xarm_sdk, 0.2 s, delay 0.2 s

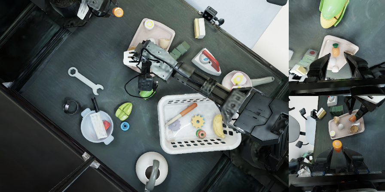R -51 -254 139, -34 56 -75, 93 8 -36, 26. L -2 -76 46, -9 -9 -99, 62 -78 1, 46. Camera 159 42 757, -7 -5 -100, -62 78 0
right.set_servo_cartesian([-50.9, -253.6, 139.1, -154.3, -33.3, 80.2])
right.set_gripper_position(370)
left.set_servo_cartesian([-2.0, -76.2, 45.9, 179.2, 7.0, 38.6])
left.set_gripper_position(657)

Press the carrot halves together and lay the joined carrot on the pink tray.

right.set_gripper_position(0)
left.set_servo_cartesian([-4.4, -72.5, 20.0, 180.8, 6.0, 38.7])
left.set_gripper_position(664)
